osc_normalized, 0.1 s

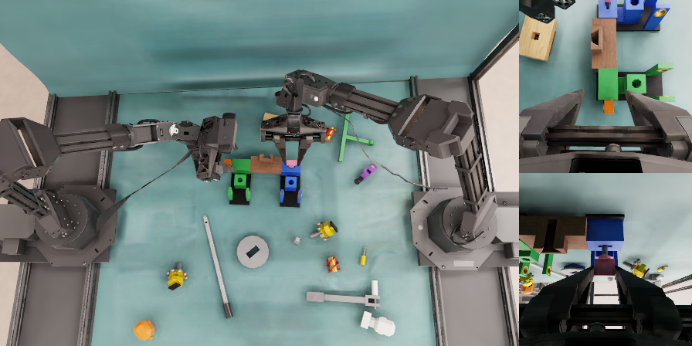R 157 -70 79, -62 0 -78, -3 -100 2, 25. L 162 77 74, -4 -60 -80, -100 5 1, 53. Camera -159 -6 1039, 28 2 -96, 1 -100 -1

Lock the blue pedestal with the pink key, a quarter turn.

[0.000, 0.002, -0.016, 0.000, 0.000, 0.000, 0.90, 0.000, 0.000, 0.000, 0.000, 0.000, 0.000, -0.55]
